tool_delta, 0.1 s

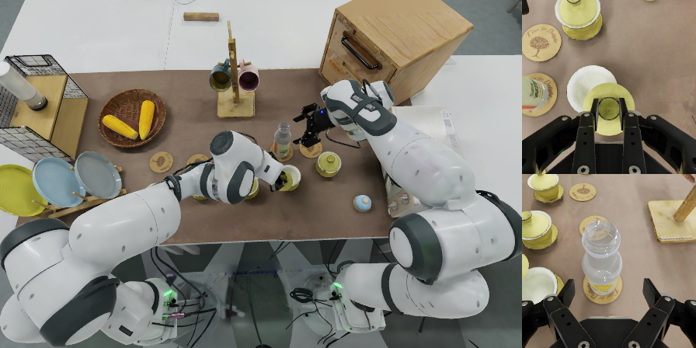R 121 883 532, -69 72 6, 6 -3 100, 88. L 73 897 358, 49 87 8, 14 1 -99, 28. Camera 1025, 0 92 38, 100 0 0

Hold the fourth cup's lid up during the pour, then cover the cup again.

R459466465503475502500 L520471529500500496472
